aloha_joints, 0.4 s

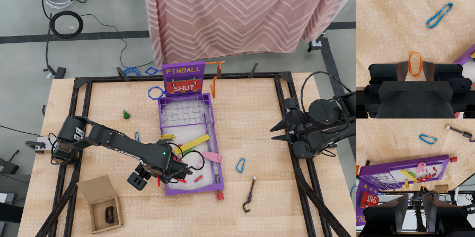R joints 9 30 49 -63 7 7, -6 -284 220, 1 72 -70, -100 2 0, 24. L joints -14 118 89 -78 -10 21, -51 147 61, 24 25 -94, 79 -61 4, 25. Camera -312 22 997, 43 1 -90, -2 -100 -2
[-0.250, 2.059, 1.547, -1.360, -0.171, 0.368, 0.31, 0.163, 0.520, 0.848, -1.107, 0.120, 0.123, 0.30]

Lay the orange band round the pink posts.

[-0.326, 2.265, 1.937, -1.350, -0.425, 1.062, 0.23, 0.163, 0.520, 0.848, -1.107, 0.120, 0.123, 0.30]
